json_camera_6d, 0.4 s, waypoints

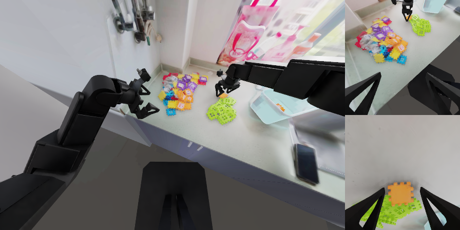R 323 -139 621, 1 53 85, 93 -32 18, 78. L -85 -57 401, 63 7 77, 46 77 -44, 99. Base. Camera 482, 1 -51 -86
{"right": {"position": [0.323, -0.139, 0.621], "rotation": [-0.367, -0.785, 0.499, 0.930, -0.318, 0.184], "gripper": 0.078}, "left": {"position": [-0.085, -0.057, 0.401], "rotation": [0.630, -0.633, -0.451, 0.457, 0.771, -0.443], "gripper": 0.099}, "base": [0.000, 0.000, 0.000]}

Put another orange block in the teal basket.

{"right": {"position": [0.323, -0.138, 0.621], "rotation": [-0.367, -0.784, 0.500, 0.930, -0.318, 0.184], "gripper": 0.066}, "left": {"position": [-0.085, -0.057, 0.401], "rotation": [0.629, -0.633, -0.451, 0.457, 0.770, -0.444], "gripper": 0.099}, "base": [0.000, 0.000, 0.000]}
